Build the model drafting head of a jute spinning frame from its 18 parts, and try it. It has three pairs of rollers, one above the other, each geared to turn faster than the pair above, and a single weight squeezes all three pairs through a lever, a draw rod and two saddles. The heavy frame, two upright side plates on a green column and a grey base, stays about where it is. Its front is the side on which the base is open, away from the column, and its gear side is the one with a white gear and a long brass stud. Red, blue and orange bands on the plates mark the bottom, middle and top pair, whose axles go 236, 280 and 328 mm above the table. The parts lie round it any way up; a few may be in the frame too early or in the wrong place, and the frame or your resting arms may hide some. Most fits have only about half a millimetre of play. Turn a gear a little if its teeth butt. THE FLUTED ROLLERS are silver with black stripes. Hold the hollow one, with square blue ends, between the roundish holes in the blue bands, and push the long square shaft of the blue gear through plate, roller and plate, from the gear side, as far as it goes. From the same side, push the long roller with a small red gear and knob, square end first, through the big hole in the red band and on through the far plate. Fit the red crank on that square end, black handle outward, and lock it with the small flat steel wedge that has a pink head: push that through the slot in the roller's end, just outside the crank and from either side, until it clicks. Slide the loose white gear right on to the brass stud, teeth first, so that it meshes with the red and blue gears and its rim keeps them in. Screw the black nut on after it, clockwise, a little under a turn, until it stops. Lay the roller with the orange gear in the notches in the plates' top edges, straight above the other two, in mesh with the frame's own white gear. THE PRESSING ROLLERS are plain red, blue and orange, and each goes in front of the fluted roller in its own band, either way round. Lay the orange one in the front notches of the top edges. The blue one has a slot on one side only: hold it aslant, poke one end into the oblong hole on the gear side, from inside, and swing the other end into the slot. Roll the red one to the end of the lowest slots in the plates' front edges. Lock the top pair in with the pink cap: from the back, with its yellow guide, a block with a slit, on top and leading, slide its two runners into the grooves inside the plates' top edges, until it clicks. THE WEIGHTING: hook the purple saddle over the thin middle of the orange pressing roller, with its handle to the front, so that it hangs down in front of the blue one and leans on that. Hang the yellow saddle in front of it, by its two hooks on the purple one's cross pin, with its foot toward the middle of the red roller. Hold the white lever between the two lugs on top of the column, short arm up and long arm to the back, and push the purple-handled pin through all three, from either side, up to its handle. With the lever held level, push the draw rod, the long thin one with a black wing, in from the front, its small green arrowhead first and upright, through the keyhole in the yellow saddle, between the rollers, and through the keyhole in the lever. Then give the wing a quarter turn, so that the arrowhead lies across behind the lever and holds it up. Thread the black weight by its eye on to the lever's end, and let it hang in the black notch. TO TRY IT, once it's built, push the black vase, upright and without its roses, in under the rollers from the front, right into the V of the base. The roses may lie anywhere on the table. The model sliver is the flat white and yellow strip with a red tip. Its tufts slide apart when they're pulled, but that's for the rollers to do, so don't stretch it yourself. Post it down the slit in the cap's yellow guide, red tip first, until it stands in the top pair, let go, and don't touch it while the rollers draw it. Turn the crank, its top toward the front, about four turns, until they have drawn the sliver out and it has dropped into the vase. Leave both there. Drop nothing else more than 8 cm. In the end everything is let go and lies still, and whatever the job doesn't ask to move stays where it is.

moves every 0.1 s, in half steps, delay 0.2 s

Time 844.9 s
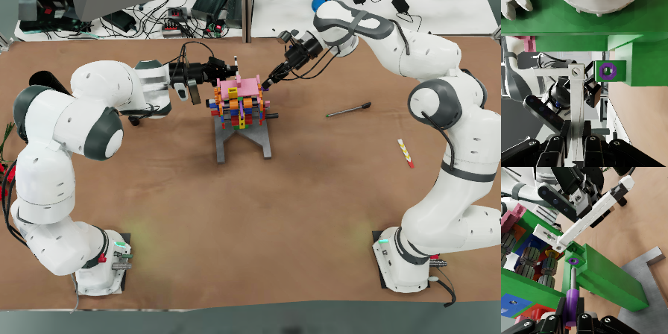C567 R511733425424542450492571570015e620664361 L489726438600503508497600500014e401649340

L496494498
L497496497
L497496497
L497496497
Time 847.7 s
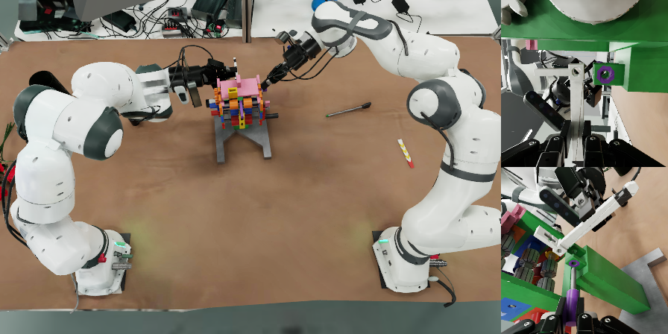C567 R510733425424542450492570571015e619664361 L489727437599500511501600497014e401649340

L500508500
L500506500
L500506500
L501506502
L501506502
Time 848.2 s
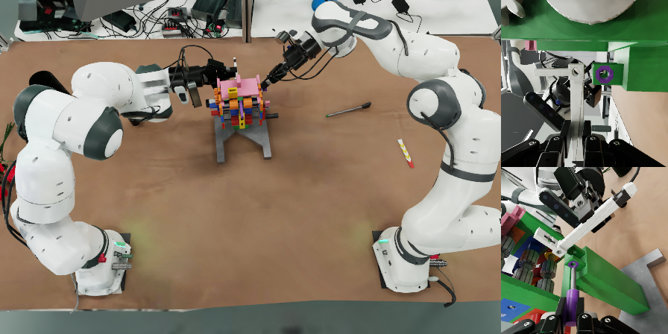C567 R509733425424542451493570571015e619664361 L489727437599500511501600498014e401649340

L501506502503502503490
L501506502502502506490
L501506502502502506490
L501506502502502506490
L501506502502502506490
L501506502502502506490
L501506502502502506490
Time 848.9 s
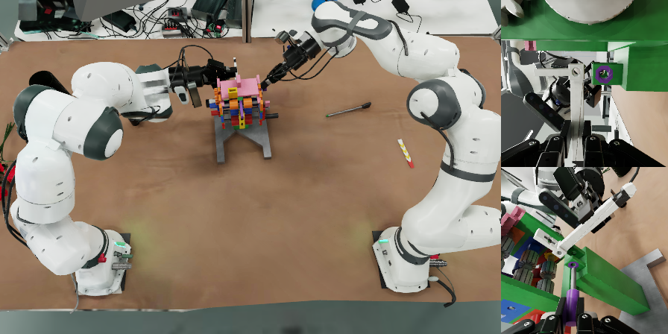C567 R509733425424542451493571570015e619664361 L489727437599500511501600498014e401649340

L501506502502502506490
L501506502502502506490
L501504502
hold
hold
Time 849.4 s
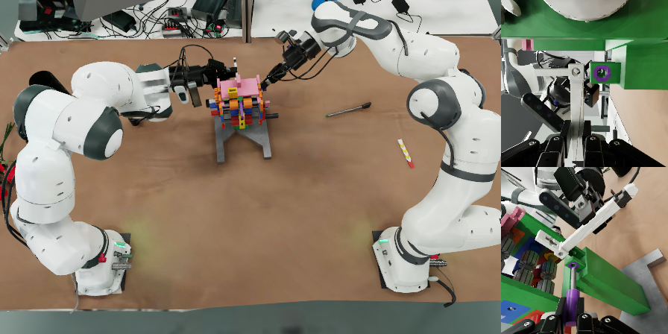C567 R509733425424542451493571570015e619664361 L489728438599501511499600499014e401649340

hold
hold
hold
hold
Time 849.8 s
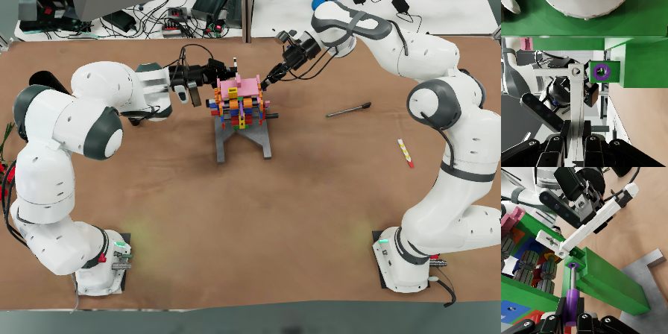C567 R509733425424542451493571570015e619664361 L489728438599502511498600499014e401649340

hold
hold
hold
hold
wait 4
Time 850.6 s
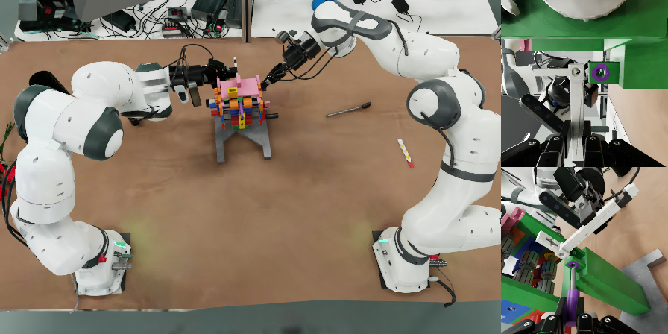C567 R509733425424542451493571570015e619664361 L489728437599502510498600499014e401649340

L500506500
L500512500
L500510500
L500508500
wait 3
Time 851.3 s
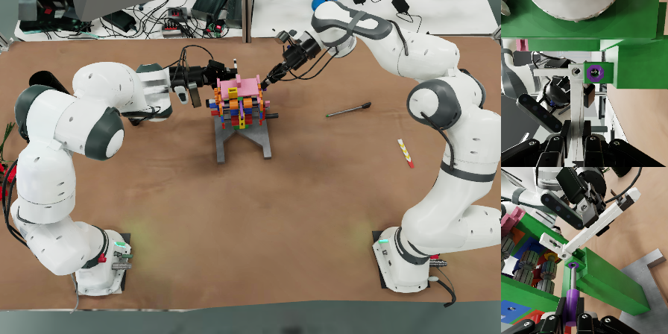C567 R509733425424541451493571570015e619664361 L489729437599503510497600499014e401650340

L500504500
L500508500
L500508500
L500508500
L500508500
L500508500
L500508500
L501508502
hold
L503490503
L503482503
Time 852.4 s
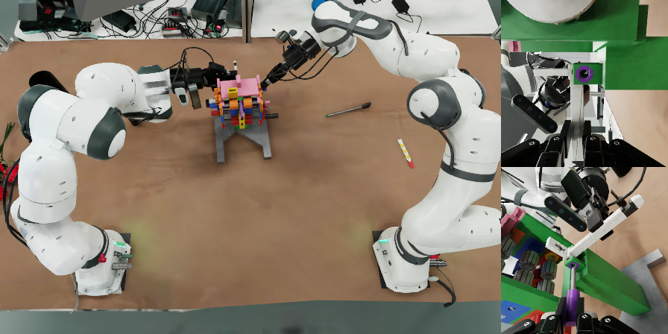C567 R509732425424541451493571570015e619664361 L489733437599504510496600499014e402651341

L501480502
L501480502
L501480502
L501480502
L501486502
L500494503
L498504501
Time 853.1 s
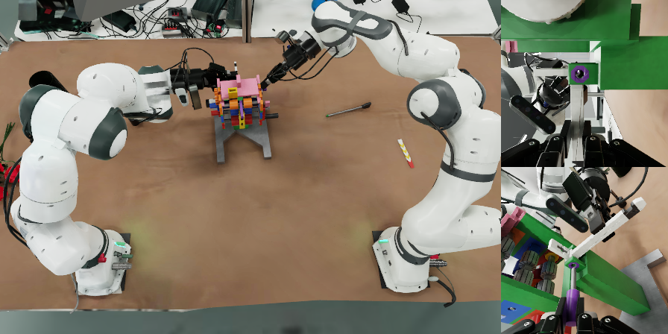C567 R509732425424541451493571570015e619664361 L489732437599503510497600499014e402651341

L498512501
L498512501
L498512501
L498512501
L498512501
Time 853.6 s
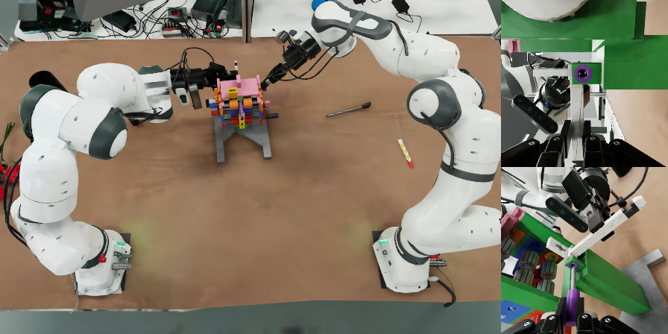C567 R509733425424541451493571570015e619664361 L489732437599502510498600499014e402651342

L498510501
L498508501
hold
hold
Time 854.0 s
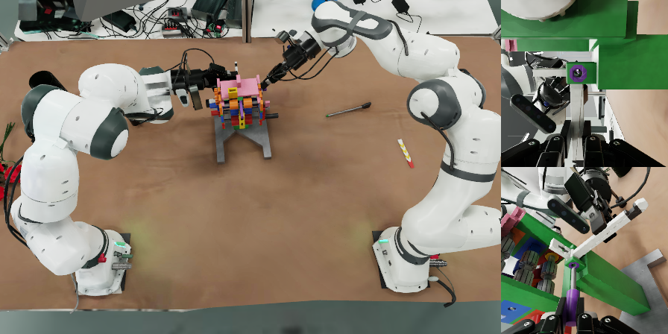C567 R509732425424541451493571570015e619664361 L489733437599502510498600499014e403652342

hold
L498496501
L498496501
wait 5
R500500500494502499490
R499500498487504500490
R499500498482506500490
R497498500477506504490
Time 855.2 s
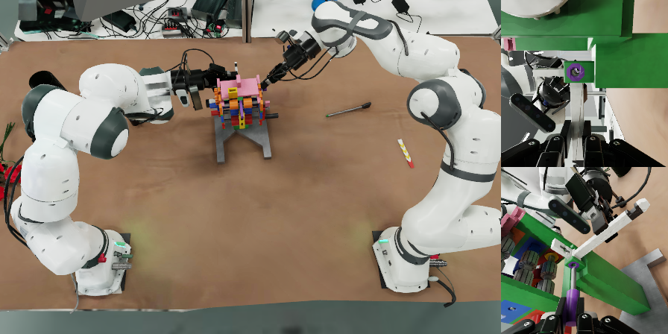C567 R509733425424541451494572570015e619664361 L489734438599502511498600499014e403652342

R494496499481504505490
R493494501485502507490
R490492503488502507490
R490490503491500508490
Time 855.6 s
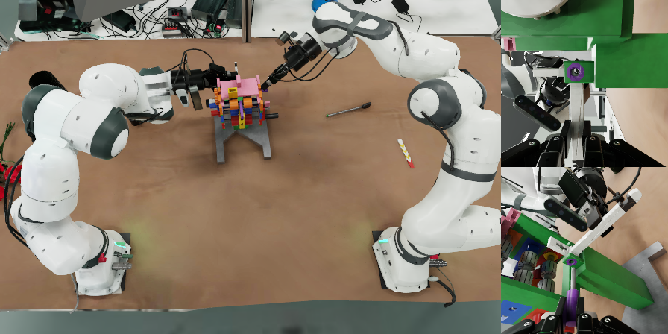C567 R510734424423540450497576565015e620665362 L489734438599502511498600499014e403652342

R490490503492500509490
R488490505492500509490
R489490506492500509490
R489490506492500509490
R489490506494502508490
R489490506494502508490
R489490506494502508490
R489490506494502508490
R489490506494502508490
R491492505494500508490
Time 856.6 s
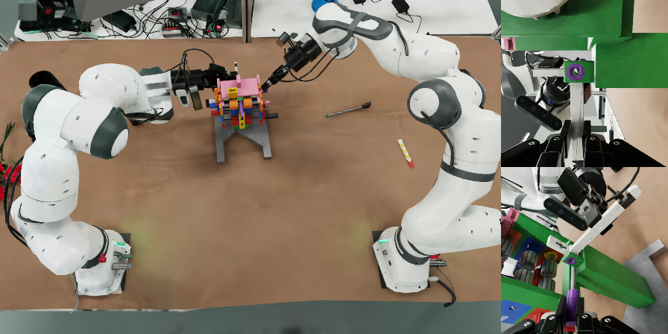C567 R510733424423539450497576564015e620665362 L489734438599502511498600499014e403652342

R494496505495500507490
R497498505
R497496505
R497496505
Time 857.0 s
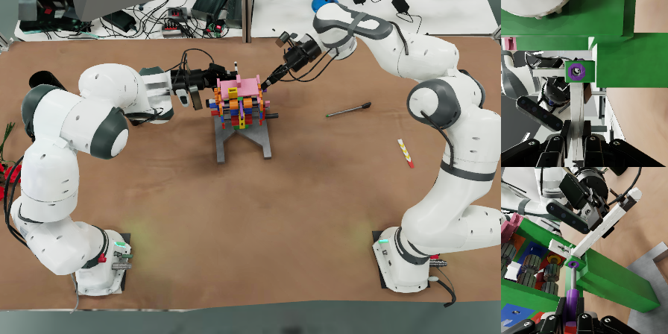C567 R509733424422536449496578562015e620666362 L489733438599502511498600499014e403652342

R497494505
R497496505
R498496504
R497496503
R497496503
R497496503
R498498504
R498498504
R498498504
R498498504
R497498503
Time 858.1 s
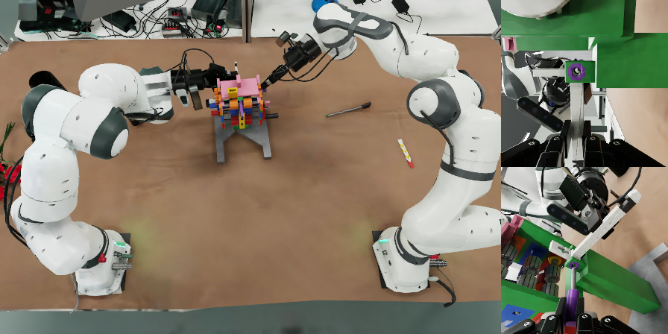C567 R509733424422536449495578562015e620666363 L489733438599502511498600499014e403652342

hold
hold
hold
R493500501
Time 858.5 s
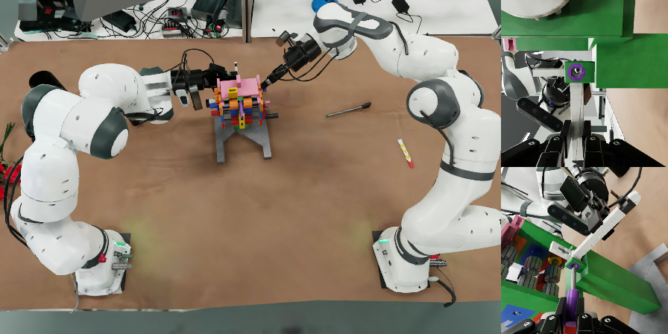C567 R509732425421535449495578562015e620666363 L489733438599502511498600499014e403652342

R490500501
R490500501
R493502501
R493502501
R496502501
R496502501
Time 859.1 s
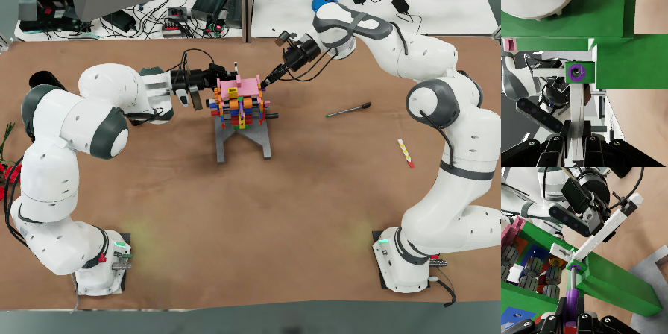C567 R508732425421535449494578562015e620667363 L489733437599502511498600499014e403652342

R496502501
R496502501
R494502499
R494504499
R497504500
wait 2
R494502502
R490502501
R490502501
R490502501
R491502502
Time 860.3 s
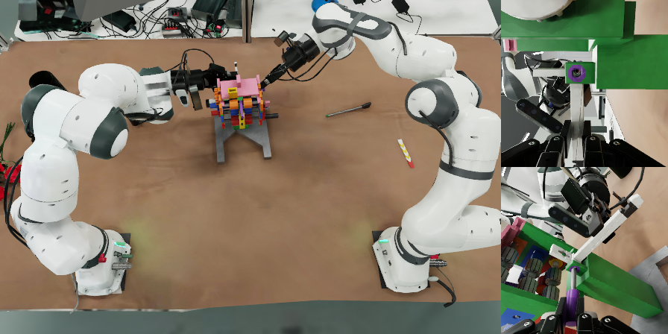C567 R508732425421534449494578562015e620667363 L489733437599502510498600499014e403652342

R494500502
R497500503
hold
hold
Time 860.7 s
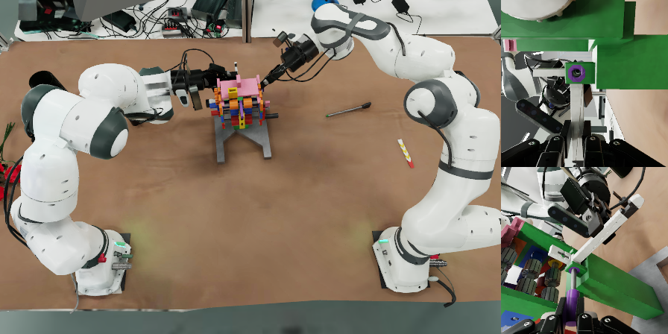C567 R507733424421534449494578562015e619668363 L489733437599502510498600499014e403652342

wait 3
R494500502
R490500501
R490500501
R493500501
R496500501
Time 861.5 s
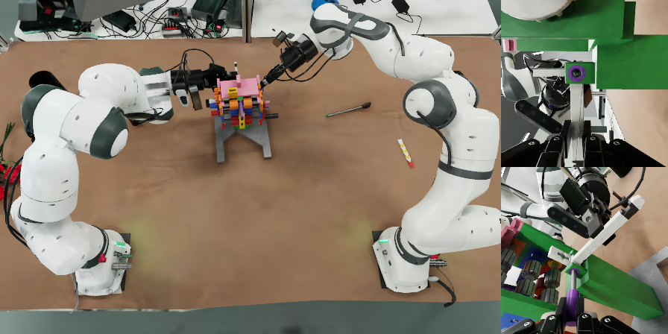C567 R506733424422535449494578562015e618668363 L489733437599502510498600499014e403652342

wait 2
R494500502
R490500501
R491500502
R493500501
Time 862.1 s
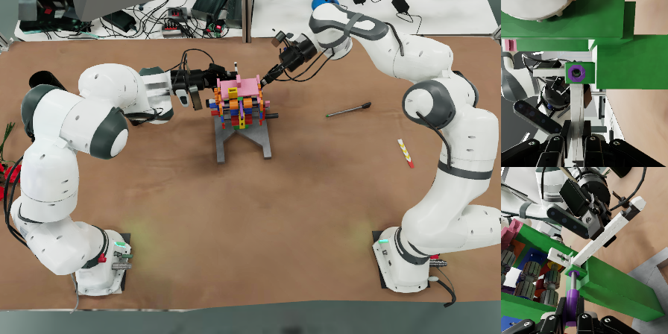C567 R505733424422535449494578562015e618668363 L489733437599502510498600499014e403652342

R496500501
R496502501
R496502501
R496502501
R496502501
R496502501
R496502501
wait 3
R498500501
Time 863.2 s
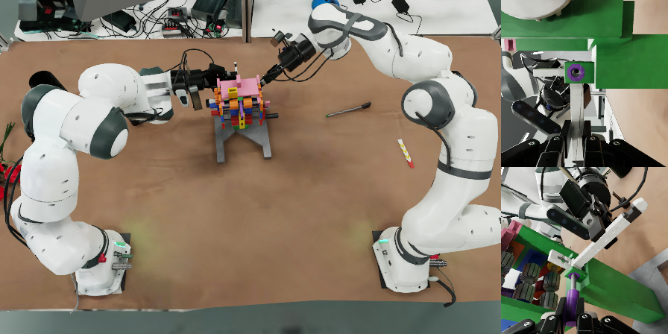C567 R504732424422535449494578562015e618668363 L489734437599502511498600499014e403652342

R496500501
hold
hold
hold
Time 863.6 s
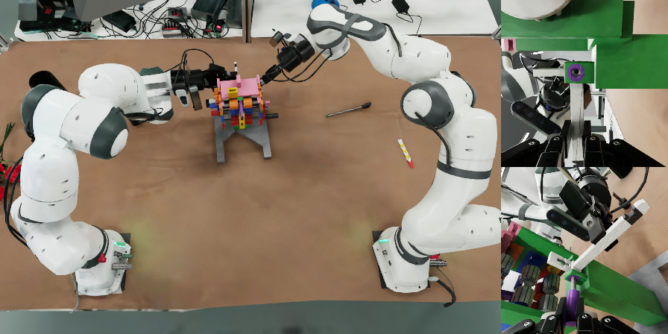C567 R503733424421535449494578562015e617669363 L489734437599502511498600499014e403652342

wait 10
R497502500
R493502498
R493502498
R493502498
R493502498
R494502499
R494502499
R496502498
R496502498
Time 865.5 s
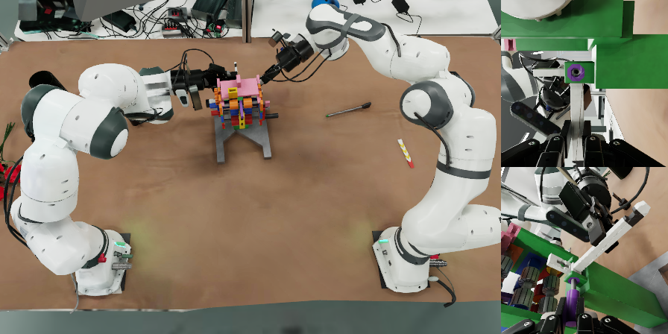C567 R503732424421535449494578562015e617669364 L489733437599502511498600499014e403652342

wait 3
R493502498
R489502499
R490502498
R492502499
R493502498
R493502498
R494502499
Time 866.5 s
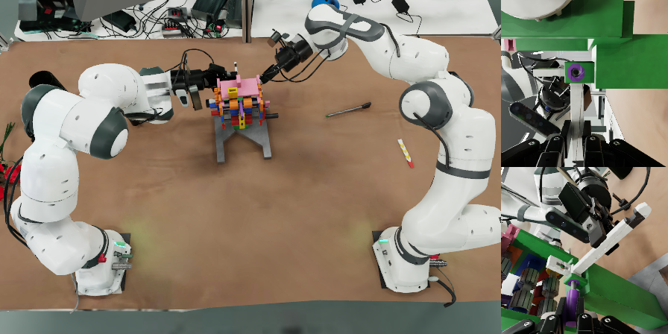C567 R501732424421535449495578562015e616669364 L489733437599502511498600499014e403652342

R496502498
R496502498
R496502498
R496502498
R496502498
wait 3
R496502498
R492502496
R493502498
R493502498
R496502498
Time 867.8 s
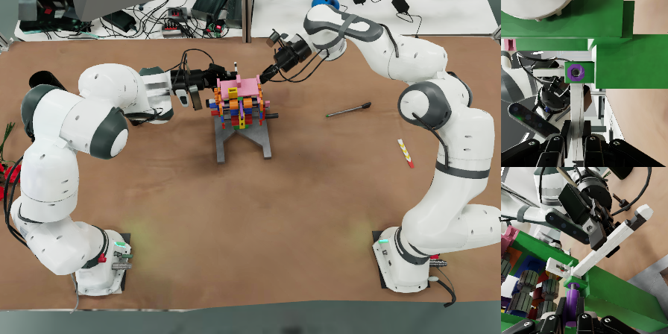C567 R500732424421535449494578562015e616670364 L489733437599502511498600499014e403652342

R496502498
R496502498
R496502498
R496502498
R496502498
R497502497
R497502497
R497502497
R497502497
R497502497
R493502498
R489502496
R489502496
R489502496
R489502496
R489502496
R492502496
R495502497
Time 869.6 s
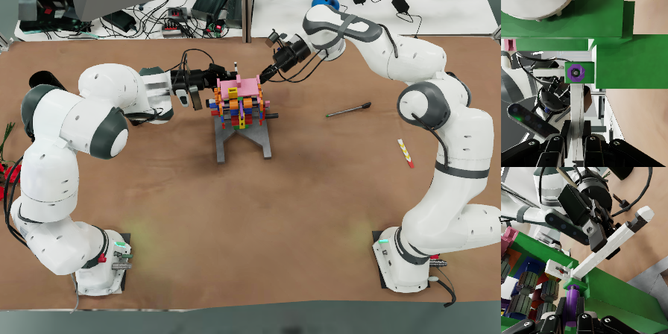C567 R500732424421535449494578562015e615670364 L489733437599502510498600499014e403652342

R495502497
R497502497
hold
hold
